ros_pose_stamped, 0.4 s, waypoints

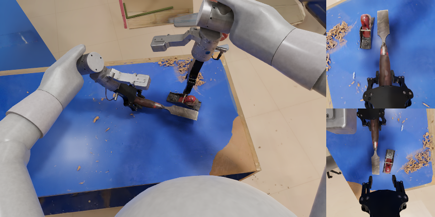R 504 -94 185, -3 18 -98, 96 -27 -8, 59. L 522 79 56, -7 -53 -84, -95 31 -11, 35. Camera 108 29 779, 46 -5 -89, -10 -100 0
right_pose: {position: {x: 0.5037, y: -0.0936, z: 0.1846}, orientation: {x: -0.797, y: -0.598, z: -0.041, w: 0.079}}
right_gripper: {position: 0.0590}
left_pose: {position: {x: 0.5220, y: 0.0794, z: 0.0561}, orientation: {x: 0.552, y: -0.786, z: 0.204, w: 0.190}}
left_gripper: {position: 0.0349}

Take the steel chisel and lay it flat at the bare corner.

right_pose: {position: {x: 0.5010, y: -0.0472, z: 0.1692}, orientation: {x: -0.796, y: -0.598, z: -0.042, w: 0.080}}
right_gripper: {position: 0.0598}
left_pose: {position: {x: 0.5119, y: 0.0699, z: 0.0822}, orientation: {x: 0.552, y: -0.773, z: 0.263, w: 0.170}}
left_gripper: {position: 0.0000}
